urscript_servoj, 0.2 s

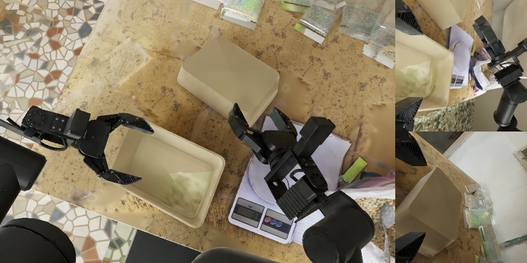R joints 8 -15 26 -124 -45 38 -16, 424 47 141, 70 58 -41, 38 -79 -47, 108. L joints 37 35 20 -115 14 -4 -80, 225 216 135, 12 -90 -42, -99 -15 5, 104. Camera 149 78 845, 23 9 -97, 36 -93 0
servoj([0.1339, -0.2583, 0.4521, -2.1676, -0.7818, 0.6636, -0.2803]) # right
rq_move(0) # right
servoj([0.6454, 0.6140, 0.3445, -2.0032, 0.2451, -0.0678, -1.3945]) # left
rq_move(9) # left

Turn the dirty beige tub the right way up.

servoj([0.0989, -0.2862, 0.5022, -2.1372, -0.8234, 0.6114, -0.3124]) # right
servoj([0.5762, 0.6209, 0.3130, -1.9628, 0.2660, -0.0153, -1.3858]) # left
rq_move(5) # left
